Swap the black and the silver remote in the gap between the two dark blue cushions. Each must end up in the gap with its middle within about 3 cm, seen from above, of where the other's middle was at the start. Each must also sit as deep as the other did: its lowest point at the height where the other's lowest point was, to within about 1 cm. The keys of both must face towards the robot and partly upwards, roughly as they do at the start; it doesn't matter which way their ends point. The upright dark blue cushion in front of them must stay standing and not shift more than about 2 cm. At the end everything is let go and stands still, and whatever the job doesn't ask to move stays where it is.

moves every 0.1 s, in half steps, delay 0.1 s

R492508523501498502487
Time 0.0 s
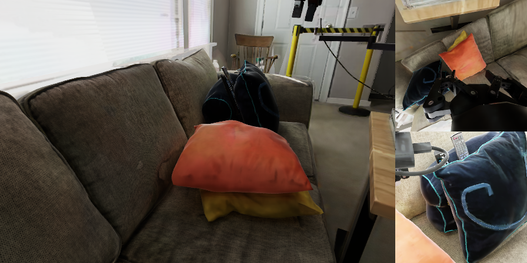C524 R570501434488599499432491428088e674408368

R482516545504494505487
R467530590505490511489
R454544625508486512500
R447554654508482514500
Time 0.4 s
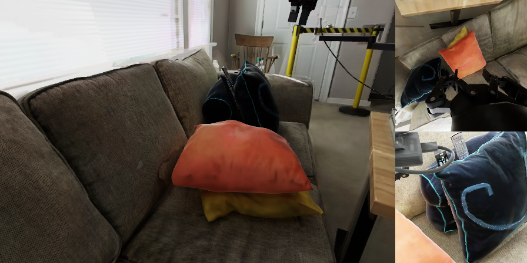C524 R568503440484599500434489425075e671406371

R437560672508480514500
R431562680508480514500
R424562682508480514500
R419562681511480515500
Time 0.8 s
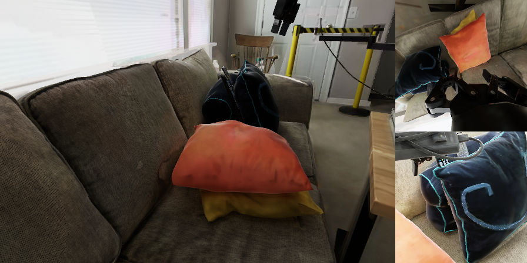C524 R562511462476597503442488419076e657403384

R415562682511478515500
R415564682513478515500
R417564686513478517500
R417564688515478516500
